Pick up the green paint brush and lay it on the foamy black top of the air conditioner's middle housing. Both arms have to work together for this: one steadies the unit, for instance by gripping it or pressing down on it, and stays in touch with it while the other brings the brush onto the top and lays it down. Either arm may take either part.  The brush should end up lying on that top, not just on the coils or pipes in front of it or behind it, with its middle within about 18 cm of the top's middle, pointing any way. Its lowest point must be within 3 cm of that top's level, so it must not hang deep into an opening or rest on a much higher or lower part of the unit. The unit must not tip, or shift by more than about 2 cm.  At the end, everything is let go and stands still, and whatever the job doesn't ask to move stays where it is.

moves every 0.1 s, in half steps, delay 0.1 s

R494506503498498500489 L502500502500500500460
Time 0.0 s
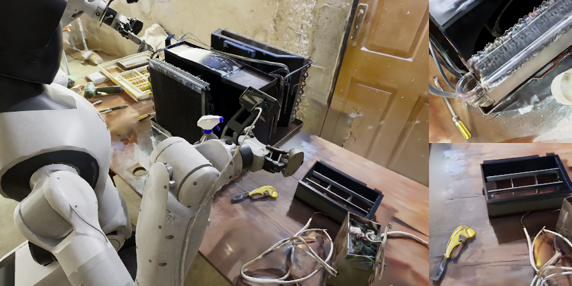C539 R537590369575523562563502423126e463643298 L436584515579559515517503401126e319589506

R491514506498496500489 L502500502500500500460
R479532516496488501487e474504478 L507502505500500500460
R470548524492482501493e464508472 L510502508500500502460
R467560522488482502489 L514504510498500502460
R464562525491482504492 L514502510498498500460e509490504
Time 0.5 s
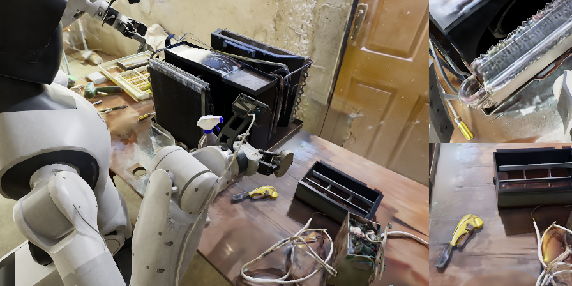C539 R533596372570525567569499428111e459644295 L437584516579560515517503401070e320589507

R464558525492482503495e469518487 L512504510498498500465e506488501
R462556525490480502500e466510480 L512504512500498502460
R464562523488482502500 L517504513500500502472
R462562525491480504500 L518504511498500502489
R475538517494488503500e477502486 L512502508
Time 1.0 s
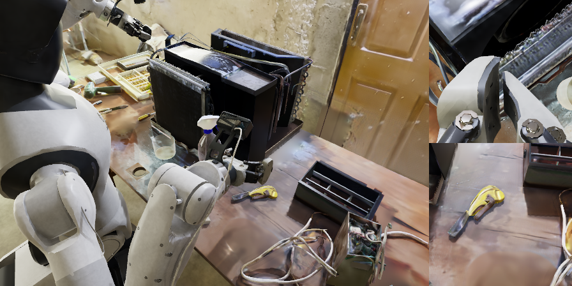C539 R523612379556533576581494442103e452650294 L441585519578561516518503402000e324588510

R477538516494488501500e476494480 L514502508e514494508
R469552520490482502500 L519504513498498502500e521496513
R460564528489478504500 L523506516499498504500
R475538517494488503500 L516504509
R473540519494488503500e481496487 L518504509498500502500
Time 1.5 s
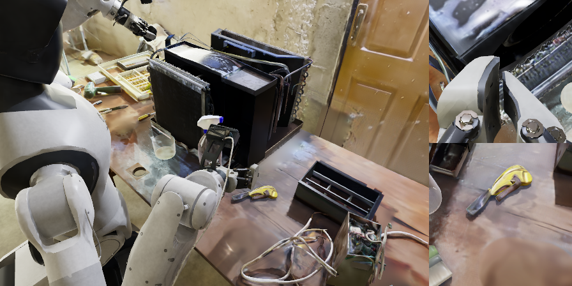C539 R516623385545539581589492455103e447652292 L445586522576563516519503402000e329589514

R467550522492484501500e479494484 L521506516499498504500e512470498
R460564526488480502500 L527508515497498505500e499438482
R475540517492486501500 L513506516501496506500
R473540517494486503500 L515510514499498506500
R467550522492482503500 L523508516499498506500
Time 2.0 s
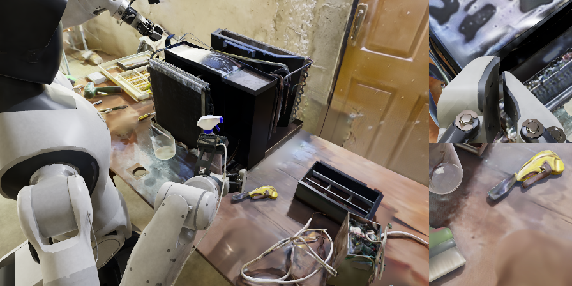C539 R508634390533545583594491467103e443652290 L450587525574565516520502402000e332582513

R460564528491480504500e490494492 L528510521499496506500
R475540519494488501500e494490491 L517508513
R473540517492488501500 L516508511499498506500
R465550523490482502500 L523506512499498506500
R458562526489478504500 L528510517499496508500
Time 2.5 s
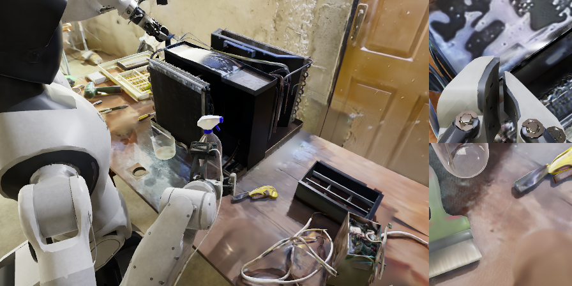C539 R501645396522550584598490481103e442652289 L455589528571569517522502402000e335573511

R474540515492486503500 L518508511499498506500
R476540514494488503500 L518508511499498506500
R469550522492484501500 L525508514499496506500
R464558525490480502500 L527510515499496506500
R475538517492486501500 L518508511
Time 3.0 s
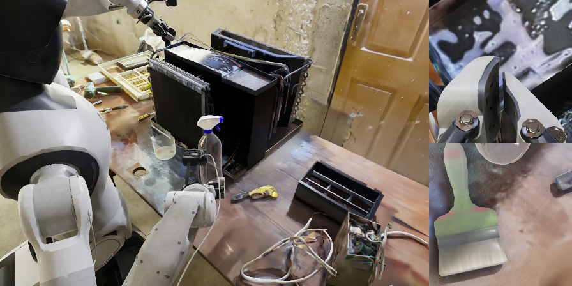C539 R494656401510556582599491494103e443651288 L460591531567572518524502403000e341565509

R480530512494490503500 L514506508499498504500
R482528511496490501500 L515506505
R484530511496490501500 L516504507499498504500
R486524511496492501500 L511504506
R490518510496494503500 L509502504
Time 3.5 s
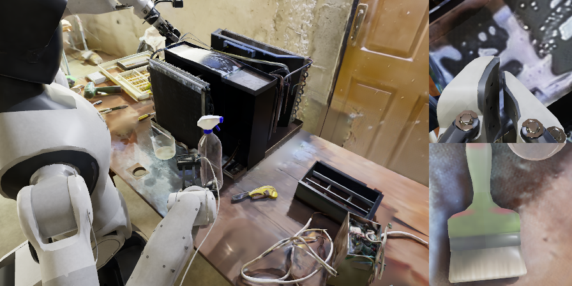C539 R487666404500560580599492506103e445650289 L465593534564575518526502403000e347561508

R491514508 L507504503500500502500
R493510505498496500500 L506502501
R493508505 L506500501500500502500
R495508505 L506500501
R495510505500496500500 L506500501498500502500
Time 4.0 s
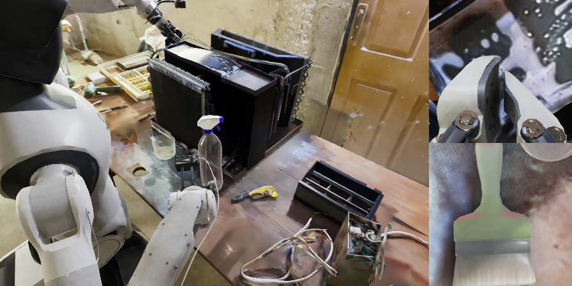C539 R485669406497562578599493510103e446651290 L466594535563576519526502404000e349560507

R493510505 L506502501
R496506503 L504500501
hold
hold
hold
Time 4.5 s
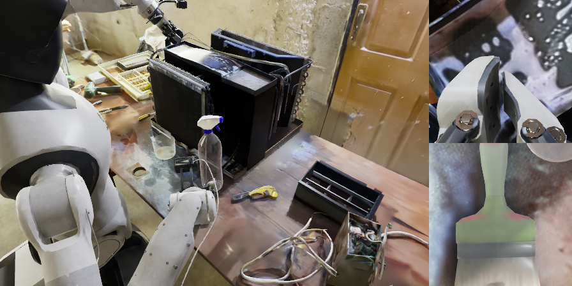C539 R484671407496562578599493511103e446652291 L467594535562577518526502404000e350559507

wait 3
R498514502498498500500 L500506500
R496530503 L500512500
R497554505500496502500 L498524500
R497570505 L498532502
R496558503 L498526502
R494548501 L498530502
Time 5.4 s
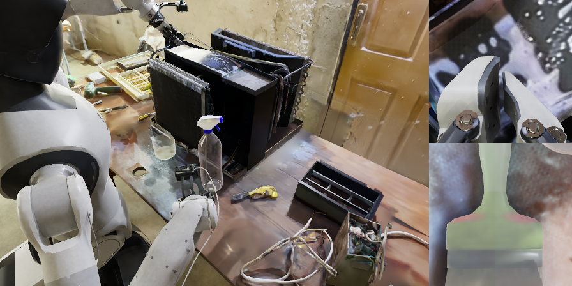C539 R484681408494562578599492514103e443656292 L467598535562576518526502403000e350560508

R498550500500498502500 L498536502
R496544501e496502499 L496534501
R498528500e503492495 L496524501
R499514496496500501460 L494524499
R501506496498500500460 L494524499
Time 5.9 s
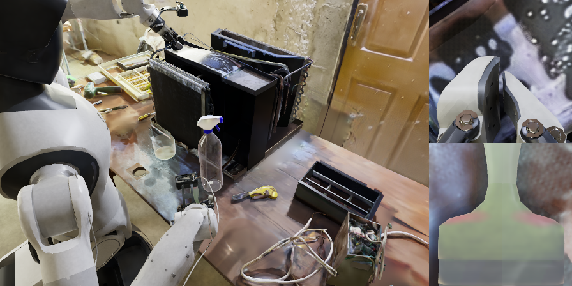C539 R483689408493562578599493515098e441658293 L468601535564575519526502403000e349562509

R502502498500500500460 L494524499
R502502498498500500460 L494524499499498504500
R504502497498500500460 L494524499499498504500
R504502497500500500460 L492524499497500507500
R502492498 L492524499497500507500
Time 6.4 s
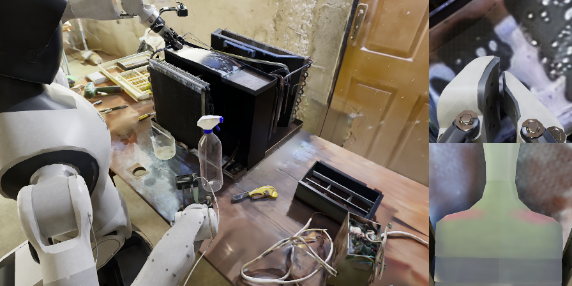C539 R483689408492562578599493515083e441657293 L468601535564574520527503404000e349562509

R500482498 L492524499497500507500
R496460501 L492524499497500507500
R494450503 L492524499497498507500
R496454503 L492524499497498507500
R492464501e514476489 L492524499497500507500
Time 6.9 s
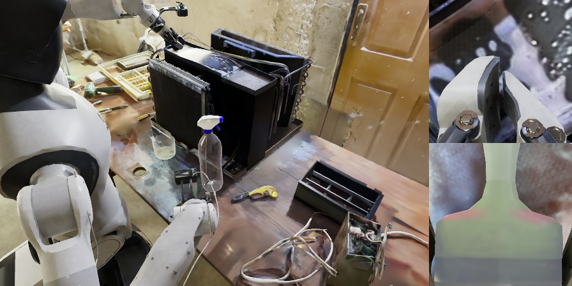C539 R483683408492562578599494515083e443655291 L468601535564575519527502404000e349562509

R490470502e510478490 L492524499497500507500
R490474502 L492524499497500507500
R494478501 L492524499497500507500
R496482501 L492524499
R496484501 L492524499
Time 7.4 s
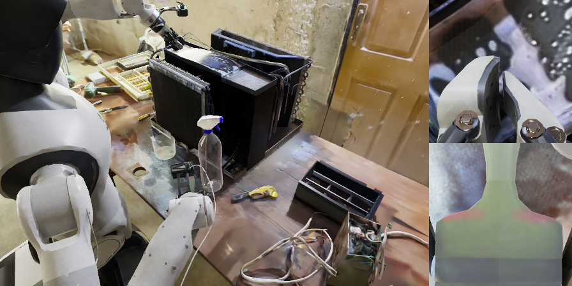C539 R481677408492562578599494515083e445651290 L468601535564575519526502404000e349562509

R494486501 L492524499
R496486501 L492524499
R496486501 L492524499
R496488501 L492524499
R496492503 L492524499
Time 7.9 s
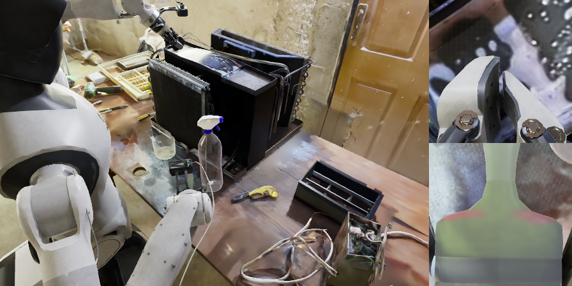C539 R480674408492562578599494515083e446650289 L468601535564575519526502404000e349562509

R498496502 L492524499
L492524499
L492524499
L492524499
L492524499
L492524499
L492524499
L492524499
L492524499
L492524499
L492524499
L492524499
R498488500 L492522499
R496478501 L492520499
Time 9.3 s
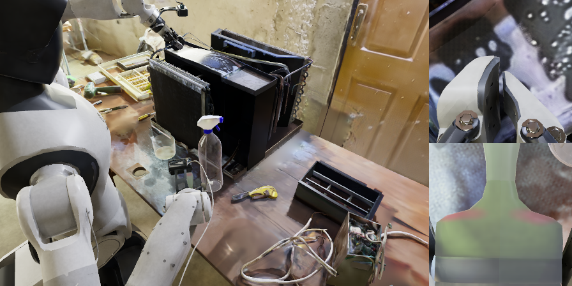C539 R479673408492562578599494515083e446649289 L468601535564575519526502404000e349562509

R494452503 L492516499
R493434505 L492514499
R497450505 L492514499
R496450503 L494514499
R491440504 L494514499
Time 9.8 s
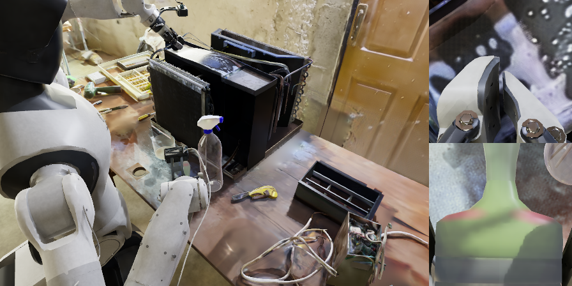C539 R477663409492562578599494515083e450646289 L468601535563575519526502404000e349561509

R493426507 L494514499
R497454505 L494514499
R497452505 L494514499
R491440506 L494514499
R492422510 L494514499
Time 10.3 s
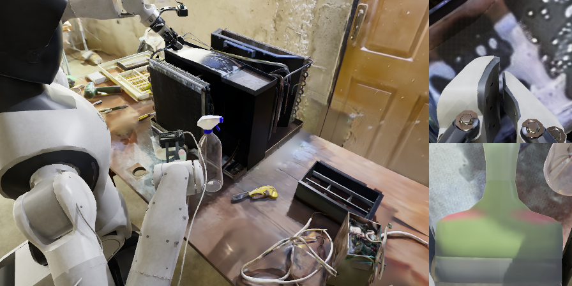C539 R475651410492563578599495515083e456643292 L468601535563575519526502404000e349561509

R497450507e527466505 L494514499
R500450510e530464509 L494514499
R500444512 L494514499
R498426521 L494514499
R499424527e556468549 L494514499
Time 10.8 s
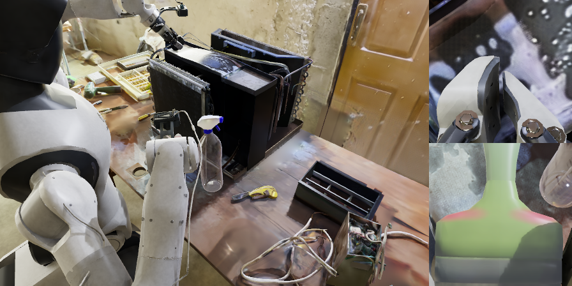C539 R473634413492563577599494515083e466638299 L468601535563575519526502404000e349561509

R502426532502502498490e553454547 L494514499
R506428533 L494514499
R503430536 L494514499
R503430538e540446552 L494514499
R505430540e534436543 L494514499
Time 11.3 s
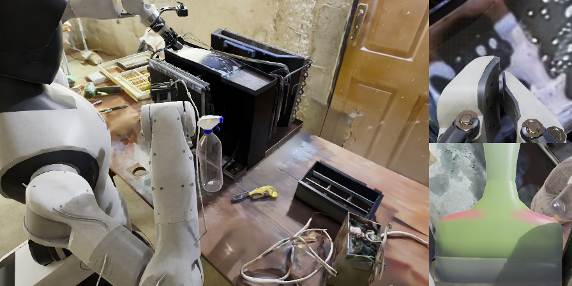C539 R472617421492563578599494515083e479630313 L468601535563575519526502404000e349561509

R506456523 L494514499
R504458524 L494514499
R506448531e516444534 L494514499
R505432540502502500490e517428538 L494514499
R506456523 L494514499
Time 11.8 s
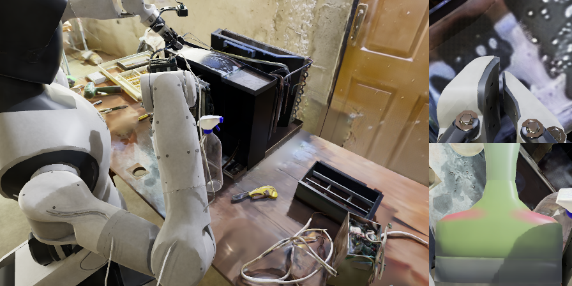C539 R472606428492562578599494515083e484619321 L468601535563575519526502404000e349561509

R505458528 L494514499
R507450539498502500490e506440531 L494514499
R508442545e502430532 L494514499
R517454550500506500490 L494514499
R521464561502506500490 L494514499
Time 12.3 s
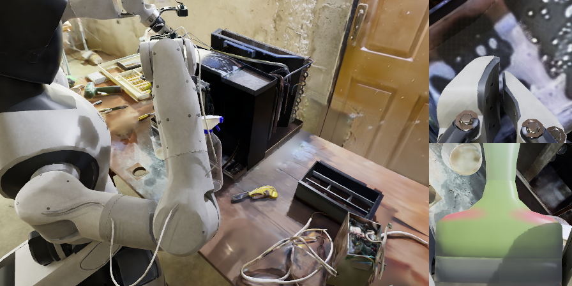C539 R474592437494563578599493513083e486604329 L468601535563575519526502404000e349561509

R518474556 L494514499
R521486557500506500490e492454526 L494514499
R528496564500508500490e490452524 L494514499
R533504567498508500490 L494514499
R531504570500508500490 L494514499
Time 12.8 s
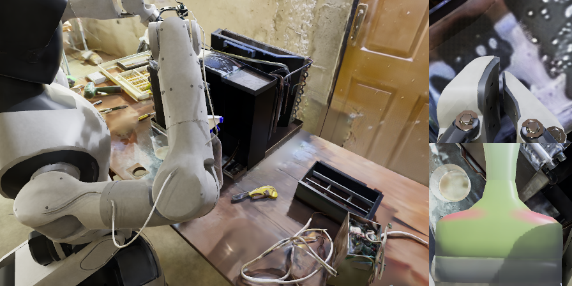C539 R479588453497562578599493509083e485594339 L468601535563575519526502404000e349561509

R531504570500506500490 L494514499
R529504570500506500490e490472547 L494514499
R520502543e490474522 L494514499
R522502541500506500490 L494514499
R528502556500506500490 L494514499
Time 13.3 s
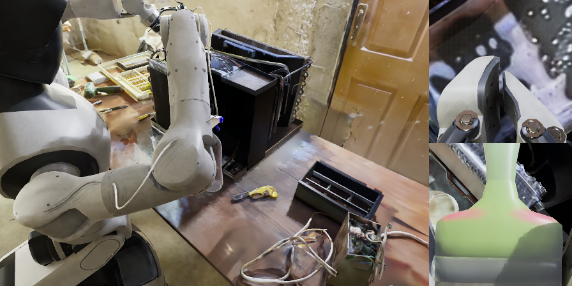C539 R484589467501562578600493504083e483589350 L468601535563575519526502404000e349561509

R529506570500506500490 L494514499
R520502543 L494514499
R522502543500506500490 L494514499
R529502558500508500490 L494514499
R529504570500508500490 L494514499
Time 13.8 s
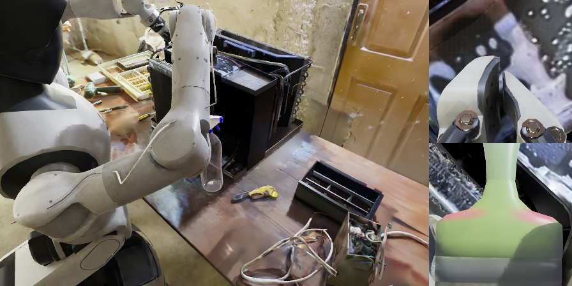C539 R490590481504562578600493500083e481587361 L468601535563575519526502404000e349561509

R522502543 L494514499
R522502543500504502490 L494514499
R528504556500506502490 L494514499
R528508564500508500490 L494514499
R527514560500508500490 L494514499
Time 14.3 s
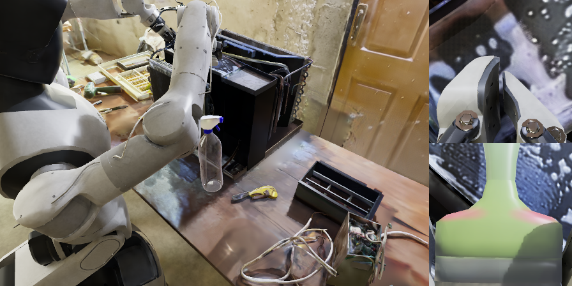C539 R495592495507563578600493496083e475586375 L468601535563575519526502404000e349561509

R527520560500506500490 L494514499
R520526545 L494514499
R515530528 L494514499
R513522514 L494514499
R505518507 L494514499
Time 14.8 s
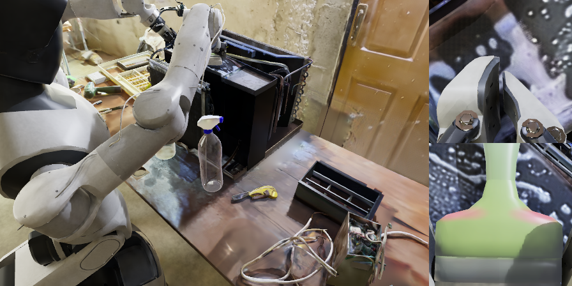C539 R499597506509563577600493493083e467586387 L468601535563575519526502404000e349561509

R505508503500502500529 L494514499
R504504501500502500529 L494514499
R506500499502502500526 L494514499
R504502499500500500508 L494514499
R506502497 L494514499
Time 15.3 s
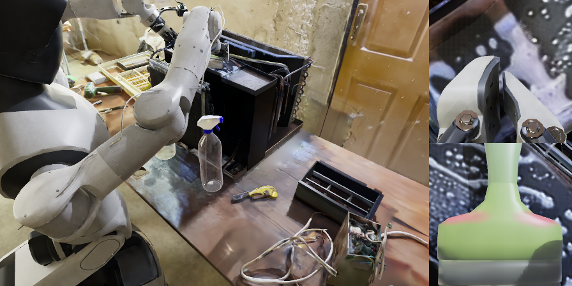C539 R499598507510562578600493493111e467587388 L468601535563575519526502404000e349561509

R506502499 L494514499
L494514499
R499486496 L494514499
R498472490 L494514499
R497444472 L487496498
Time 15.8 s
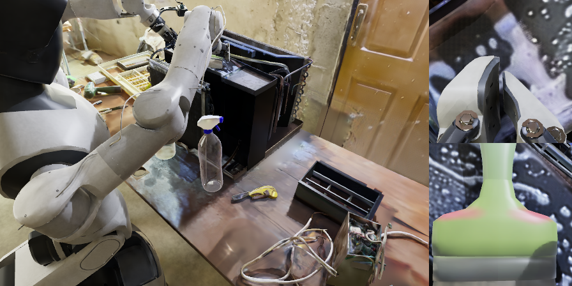C539 R499597506510563577600493493111e467586387 L468601535563575519526502404000e349561509

R496428458 L481476497
R499416439 L475442494
R497418429 L472414493
R498448454 L485438497
R499480484 L496474501
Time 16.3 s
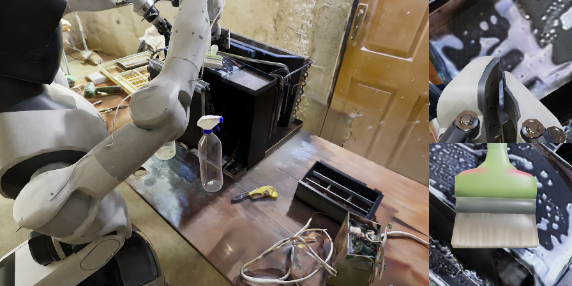C539 R498581494510563577600493493111e468580380 L462591534561577518526502404000e347560507

hold
hold
hold
hold
hold
